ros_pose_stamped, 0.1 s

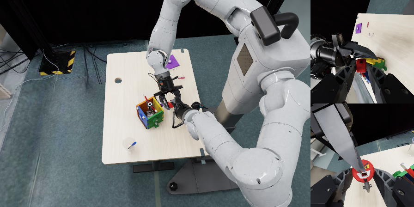R 295 -11 196, -27 74 -62, 92 0 -40, 46. L 304 -3 233, 29 -74 -60, -34 51 -79, 26. Camera 428 470 1071, -4 -50 -86, -100 9 0
right_pose: {position: {x: 0.2951, y: -0.0113, z: 0.1959}, orientation: {x: -0.692, y: -0.576, z: -0.146, w: 0.410}}
right_gripper: {position: 0.0460}
left_pose: {position: {x: 0.3036, y: -0.0035, z: 0.2328}, orientation: {x: -0.224, y: 0.867, z: -0.442, w: 0.052}}
left_gripper: {position: 0.0259}

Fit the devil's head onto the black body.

right_pose: {position: {x: 0.2978, y: -0.0224, z: 0.2028}, orientation: {x: -0.694, y: -0.575, z: -0.145, w: 0.409}}
right_gripper: {position: 0.0458}
left_pose: {position: {x: 0.3186, y: -0.0097, z: 0.2652}, orientation: {x: -0.221, y: 0.866, z: -0.446, w: 0.056}}
left_gripper: {position: 0.0000}
